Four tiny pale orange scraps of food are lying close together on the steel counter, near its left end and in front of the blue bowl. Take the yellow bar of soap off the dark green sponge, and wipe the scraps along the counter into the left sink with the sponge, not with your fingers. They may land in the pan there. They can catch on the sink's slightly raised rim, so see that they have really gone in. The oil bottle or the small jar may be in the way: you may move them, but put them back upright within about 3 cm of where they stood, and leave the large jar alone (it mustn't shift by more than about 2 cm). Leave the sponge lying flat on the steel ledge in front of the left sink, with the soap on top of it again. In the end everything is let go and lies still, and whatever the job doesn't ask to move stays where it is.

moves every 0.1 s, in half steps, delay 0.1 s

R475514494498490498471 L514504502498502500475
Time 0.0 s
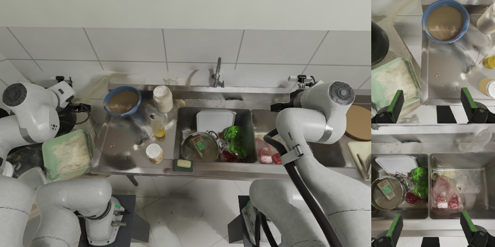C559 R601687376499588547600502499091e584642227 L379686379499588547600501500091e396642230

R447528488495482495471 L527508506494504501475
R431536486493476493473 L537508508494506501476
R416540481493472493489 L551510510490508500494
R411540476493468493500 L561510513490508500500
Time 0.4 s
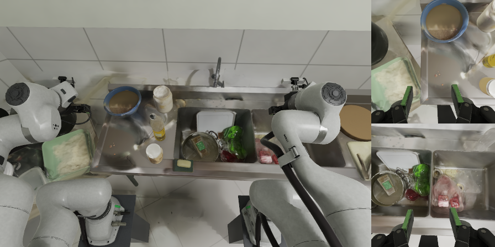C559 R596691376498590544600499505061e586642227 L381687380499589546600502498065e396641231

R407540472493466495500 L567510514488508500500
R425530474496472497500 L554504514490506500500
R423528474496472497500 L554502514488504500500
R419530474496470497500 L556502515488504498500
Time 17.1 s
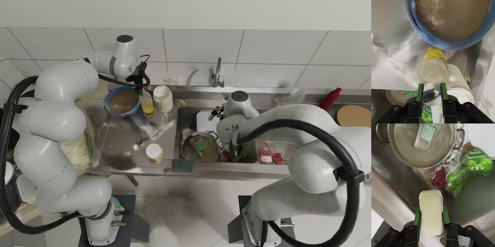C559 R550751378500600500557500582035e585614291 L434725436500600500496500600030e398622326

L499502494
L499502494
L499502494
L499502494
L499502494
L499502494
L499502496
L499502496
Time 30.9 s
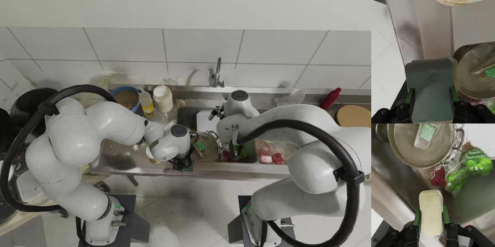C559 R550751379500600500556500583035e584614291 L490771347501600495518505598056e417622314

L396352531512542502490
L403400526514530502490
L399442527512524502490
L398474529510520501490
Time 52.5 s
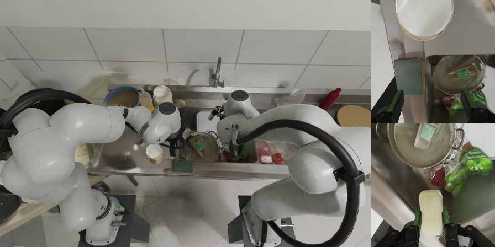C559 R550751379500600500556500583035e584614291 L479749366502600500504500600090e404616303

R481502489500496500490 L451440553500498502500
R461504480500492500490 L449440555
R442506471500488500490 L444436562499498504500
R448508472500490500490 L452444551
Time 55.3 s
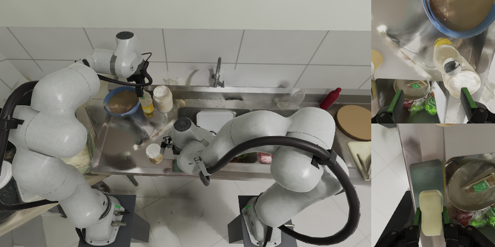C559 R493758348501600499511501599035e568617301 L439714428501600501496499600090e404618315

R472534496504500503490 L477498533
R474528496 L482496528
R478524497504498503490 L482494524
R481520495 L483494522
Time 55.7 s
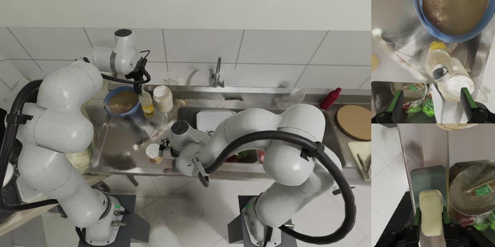C559 R491762348501600498510502599035e565618304 L437715432501600501496499600090e406620318

R481518495 L483494520
R481518495 L483494520
R483516495 L485494516
R484514498 L488494510
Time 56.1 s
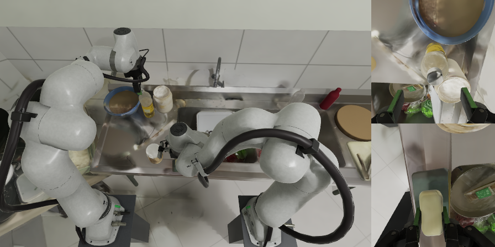C559 R490764347501600498509502600035e564619305 L435715434501600501496499600090e407620319

R486510498 L491494507
R488508500 L493492503
R488506498 L494492501
R488506498 L494492501
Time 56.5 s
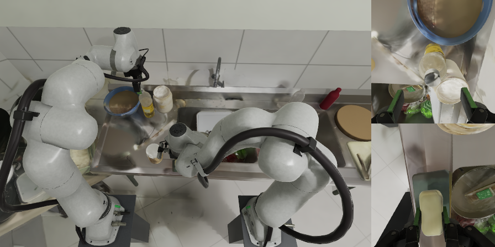C559 R489765347501600499509501600035e563619306 L435715435501600501496499600090e407621320

R490506499 L493494503
R496504497 L498496502
R500502500
hold
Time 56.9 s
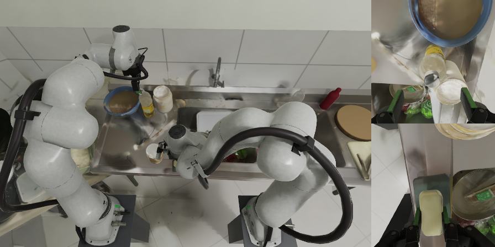C559 R488765347500600500510500600035e562620307 L433714436500600500496500600090e407621321

L504502499
hold
hold
hold
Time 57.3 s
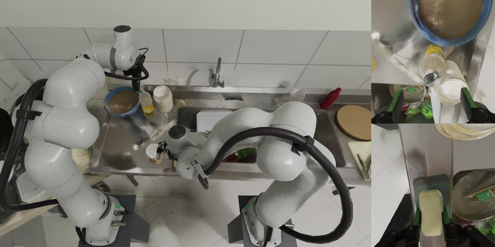C559 R488765347500600500510500600035e562620307 L434714436500600500496500600090e408621321

hold
hold
hold
hold
hold
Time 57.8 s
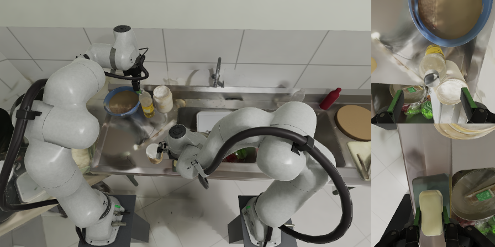C559 R488765347500600500510500600035e562620307 L434714436500600500496500600090e408621321

R502512500 L500516500500500500475
R502522500 L500532500500500500475
R502528500 L498540500500500500476
R502534500 L498544502502500500494
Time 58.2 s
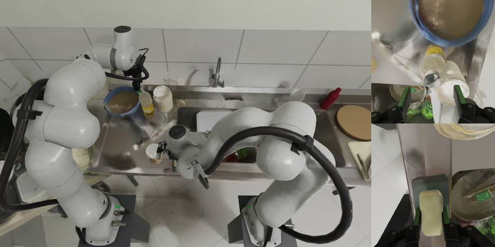C559 R488766347500600500509500600035e562620308 L434715435500600499496501600068e408621321

R504532501 L498542502
R504528503 L498534502
R503524505 L498530500
R503520505 L498526500
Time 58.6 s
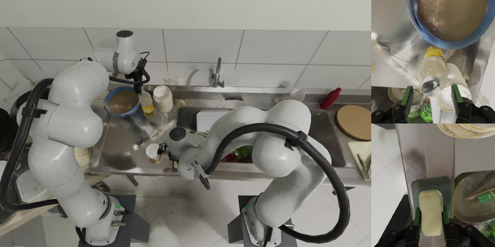C559 R488769347500600500509500600035e560621310 L434721436499600499495501600065e410622323

R503520505 L498526500
R503520505 L498526500
R501518504 L498522500
R502514502 L498516500
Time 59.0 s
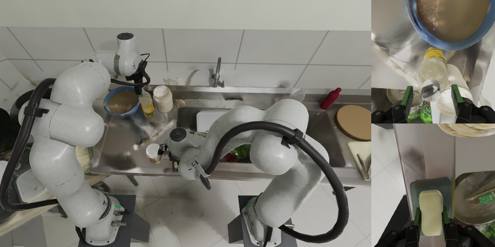C559 R488772347500600500509500600035e559622311 L434724436499600499495501600065e410623323

R502510502 L498512500
R502508502 L498508500
R501506504 L498508500
R501506504 L498506498
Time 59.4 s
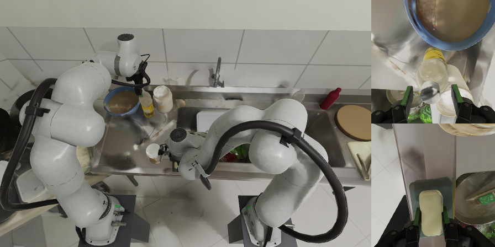C559 R488772347500600500509500600035e559622312 L434724436499600500495500600065e411623324

R500506502 L498504498
R498506500
R496504497
R496500497 L500496498
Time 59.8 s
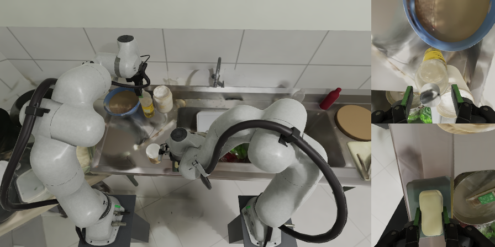C559 R489773348500600500510500600035e559622312 L434726436499600500496500600065e411623324

R496500497 L500496498
L503496496
L503496496
L503496496
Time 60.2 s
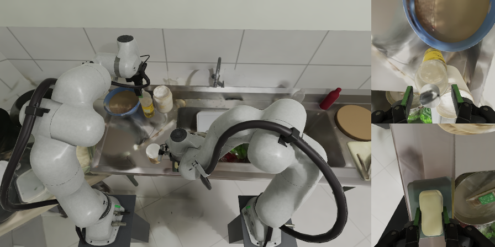C559 R488773347500600500510500600035e558622312 L434726436499600500496500600065e411623324

L500496498
L500496498
hold
hold
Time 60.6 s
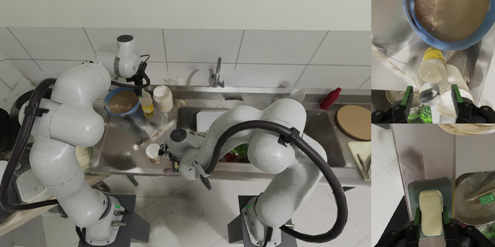C559 R488773347500600500510500600035e558623312 L434725436500600500496500600065e410623324

hold
hold
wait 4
R502500500500500500531 L500500500500500500460
R502500500500500500531 L500500500500500500460
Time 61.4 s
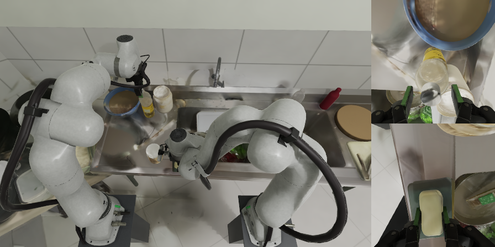C559 R488773347500600500510500600035e558623312 L434725436500600500496500600064e410623323

R502500500500500500531 L500500500500500500460
R502500500500500500523 L500500500500500500460
R500500500500500500510 L498500500500500500470
R500500498 L500500500500500500470
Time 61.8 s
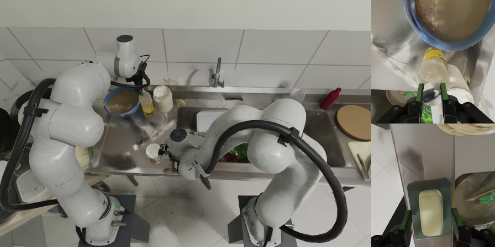C559 R488773348500600500510500600066e558623312 L434725436500600500496500600030e410623323

L500500500500500500470
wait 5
R500482498 L506476487
R500464498 L512452474
R500442498 L524452447
R504422499 L533456426
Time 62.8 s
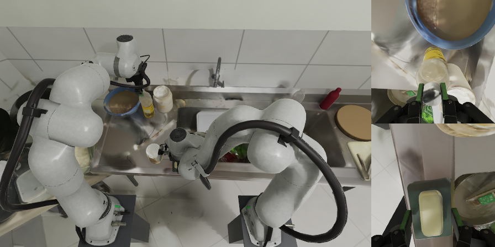C559 R488772348500600500510500600066e559622312 L435724434501600499496501600030e409622322

R506422499 L529466428
R518416503 L533476418
R525416506 L531482416
R530428504 L527484431504496503490
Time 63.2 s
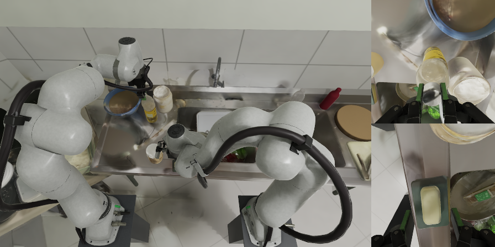C559 R487764348500600500511500599066e562620307 L440721424501600498497502600030e405619315

R539432510 L531484430506496503490
R549436511 L533482428506496503490
R551446508 L529482440506496503490
R561450511 L532482434506496501490
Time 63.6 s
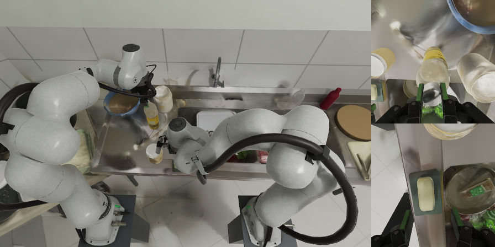C559 R490755351500600500511500599066e568617301 L445721410500600496497504600030e399616308

R569452514 L533482430508496501490
R565458512 L527482441508496501490
R570454517 L530484436508496501490
R574450517 L532486434508496501490
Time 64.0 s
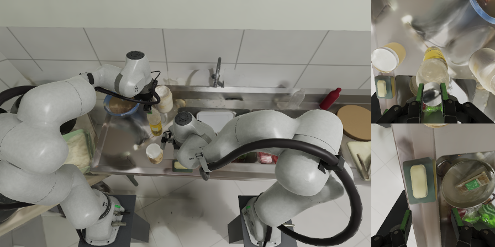C559 R496750354501600500511500599066e573616296 L450721400500600497497503600030e395615303

R582446520 L523498453508496501490
R586442523 L514510474508496499490
R582444520 L505510495506496499490
R575448513 L499506508506496501490
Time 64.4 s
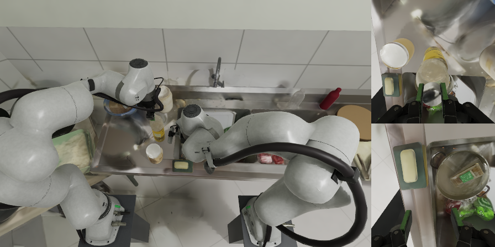C559 R506744359501600500511500599066e578615291 L453724392500600497497503600030e392615300

R564456508 L500498512506496501490
R547468499 L502490514506496501490
R539472496 L502492514506496501490
R535476495 L502494514506496501490
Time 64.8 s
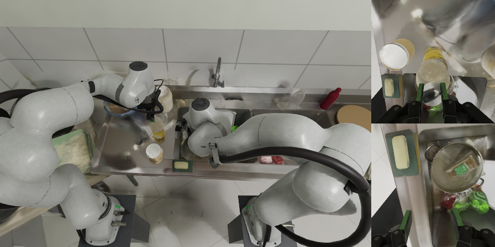C559 R512740362502600501511499599066e582614287 L453725392500600497497503600030e392615300

R535478495 L502494514506496501490
R535478497 L500496514506496501490
R533478495 L500496514506496503490
R531478495 L500498514506496503490
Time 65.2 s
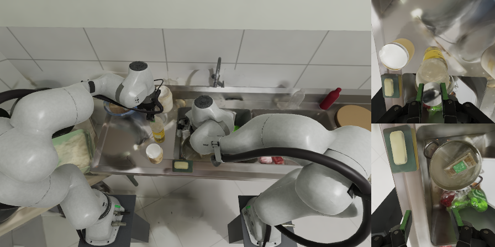C559 R515738363502600501511499599066e583614285 L453725392501600497497503600030e392615300

R531478495 L500498514506496503490
R529478494 L500500514506496503490
R526482492 L500500514506496503490
R522486489 L500500514506496503490
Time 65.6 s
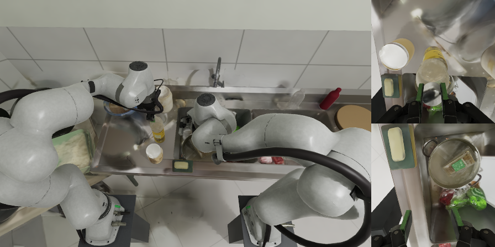C559 R517737364502600501511499599066e584614285 L453725392501600497497503600030e392615300

R518488487 L500500514506496503490
R516488486 L500500514506496503490
R516488488 L500498512504496503490
R516488488 L501498508
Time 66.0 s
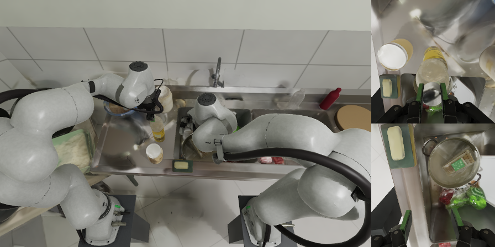C559 R517737364501600500511499599066e585614284 L453725393500600499497501600030e392615300

R514488490 L501498506
R511490492 L501498506
R505494495 L501498506
L501498506
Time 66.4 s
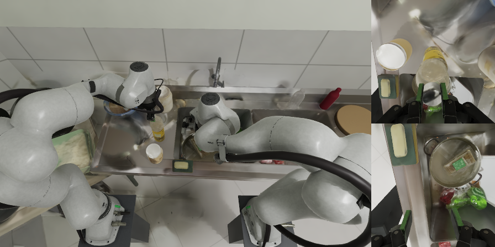C559 R519735363500600500510500600066e586615281 L453725393500600500496500600030e392615300

L501498504
R496504501 L503498505
R496504501 L503498505
R496504501 L504498503
R496504501 L502498502
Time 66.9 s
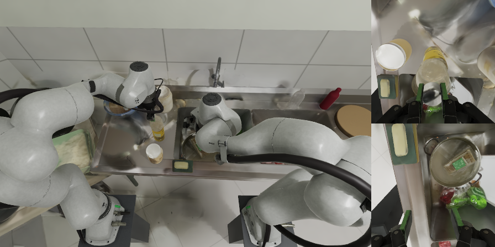C559 R520735363500600501510500600066e587615280 L453725394500600500495500600030e392615300

R496504501
R496504501
R495504503
R495504503
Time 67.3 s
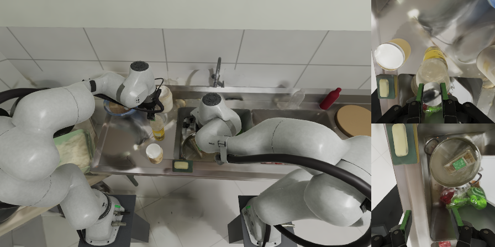C559 R519735362500600500509500600066e587615280 L453725394499600500495500600030e393615301

R497504504
R497504504
R497502506
R495500505
R495498505
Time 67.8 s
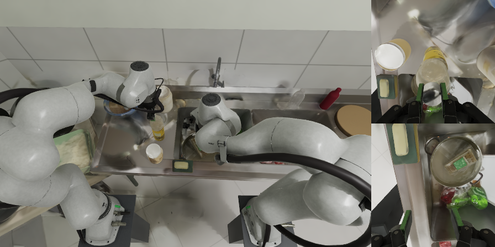C559 R520736362500600500510500600066e587615280 L453725394499600500495500600030e393615301

R495498505
R495498503
hold
hold
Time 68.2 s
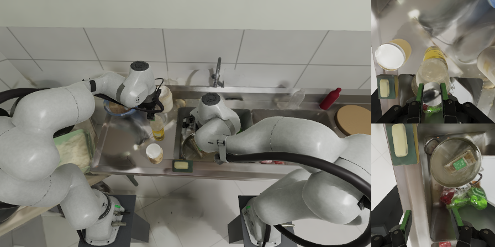C559 R519735363500600500510500600066e586615281 L453725394499600499495500600030e393615301

hold
hold
L502498498500500498540
L502498498500500498540
L502498498500500498540
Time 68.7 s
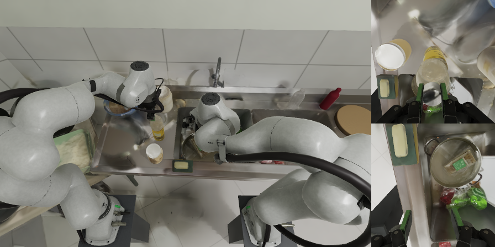C559 R519735363500600500510500600066e586615281 L453725394499600500495500600035e393615301

L501500496500500498530
L497506491498500500516
L495510491
L495510491
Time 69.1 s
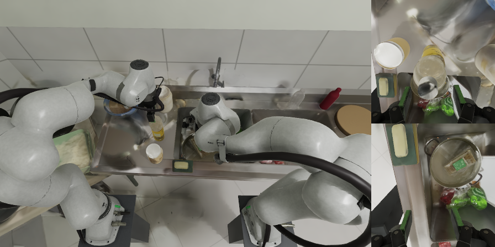C559 R519735363500600500510500600066e586615281 L454724395500600500495500600070e392615301

L497510493
L499508494
L499506496
hold
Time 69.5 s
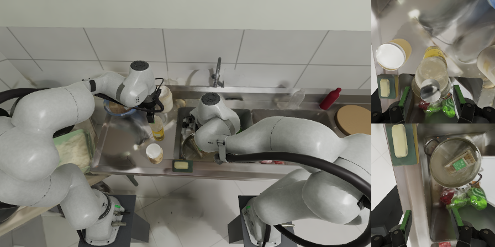C559 R519735363500600500510500600066e586615281 L453725394499600499495501600070e392615301

hold
hold
L498458502
L492420501
L459388492
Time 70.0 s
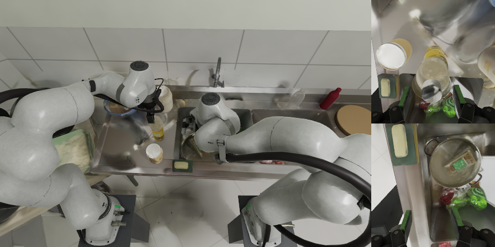C559 R519735363500600500510500600066e586615281 L453723393500600499495501600070e390615299

L425370485
L394372480
L374378477
L405416484503504505500
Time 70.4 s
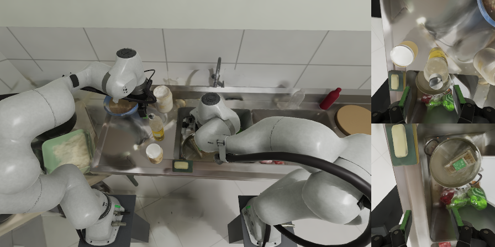C559 R519735363500600500510500600066e586615281 L445707391502600498494502600070e382615292

L441454491505504505500
L472486500503504507500
L487506504503504509500
L489510508501504508500
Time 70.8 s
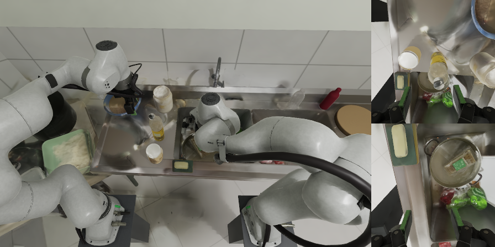C559 R519735363500600500510500600066e586615281 L436698388504600499494501600070e374617285

L488508510503504509500
L492504511501504506500
L495502509
L499502508
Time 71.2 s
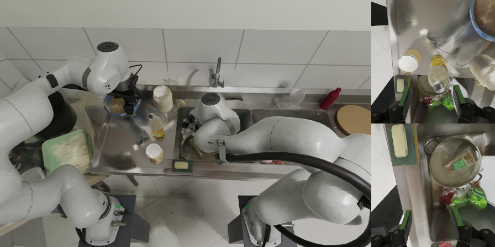C559 R519735363500600500510500600066e586615281 L435698388501600500496500600070e375617285

L501500506
L501498506
L501496506
L501496506
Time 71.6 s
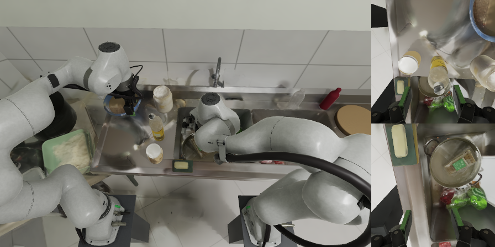C559 R519735363500600500510500600066e586615281 L435699389500600500496500600070e375616285

L501496504
hold
hold
hold
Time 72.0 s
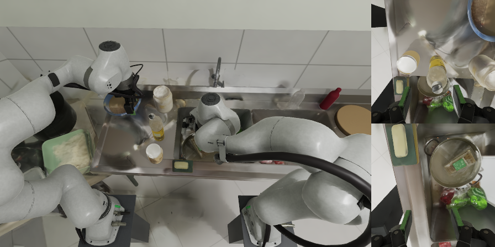C559 R519735363500600500510500600066e586615281 L435698390500600500496500600070e376616286

hold
hold
hold
hold
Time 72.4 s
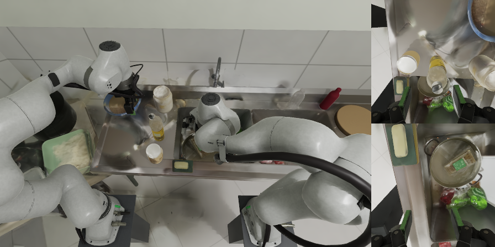C559 R519735363500600500510500600066e586615281 L435698390500600500496500600070e376616286

hold
hold
hold
hold
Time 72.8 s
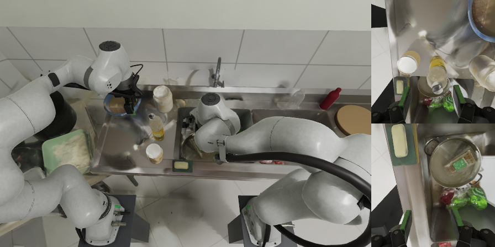C559 R519735363500600500510500600066e586615281 L435699389500600500496500600070e376616286

hold
hold
hold
hold
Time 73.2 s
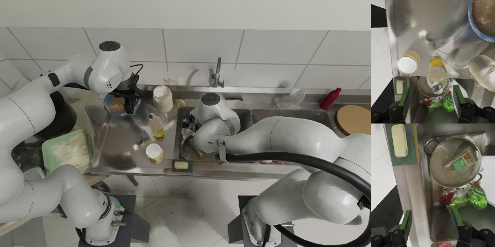C559 R519735363500600500510500600066e586615281 L435699389500600500496500600070e376616286

done
